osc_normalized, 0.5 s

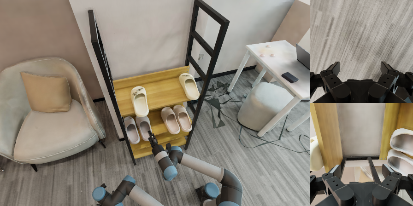R 372 162 723, 98 17 -5, -5 -1 -100, 85. L 142 545 323, 0 0 -100, 40 -92 0, 85. Camera -141 278 1714, 60 -18 -78, -29 -96 0

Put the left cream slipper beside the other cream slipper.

[-0.008, 0.111, 0.693, 0.004, -0.038, -0.147, -1.00, 0.000, 0.000, 0.000, 0.000, 0.000, 0.000, -1.00]
